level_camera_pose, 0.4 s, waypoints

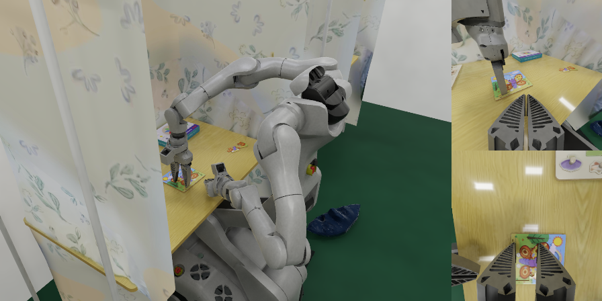R -193 1039 1281, -1 100 0, -81 -1 59, 57. L -75 1011 1246, -36 50 79, 91 0 41, 4. Camera 1061, 0 56 83, 100 0 0
R452760570499600500419499559057 L481753562464550579591500541004

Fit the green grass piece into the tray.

R452760570499600500419500559065 L481753562465550579591500541004
